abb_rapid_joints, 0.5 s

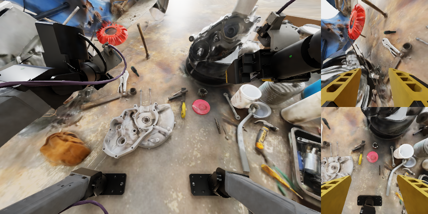R joints -12 77 98 -83 -7 -12, 278 -268 314, 48 2 -88, 3 -100 0, 93. L joints -11 72 62 -25 -20 50, 383 218 265, 82 20 -53, -35 -55 -76, 54. Camera 53 -19 531, 51 1 -86, 0 -100 -1
T_ROB_R: MoveAbsJ [-12.0,76.9,97.7,-82.7,-6.7,-11.8], vmax, fine, tool0;
T_ROB_R: g_MoveTo 93.0;
T_ROB_L: MoveAbsJ [-10.5,71.8,62.2,-24.6,-20.4,49.9], vmax, fine, tool0;
T_ROB_L: g_MoveTo 53.5;

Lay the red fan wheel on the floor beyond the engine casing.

T_ROB_L: MoveAbsJ [-14.5,93.1,55.5,36.1,-29.8,87.8], vmax, fine, tool0;
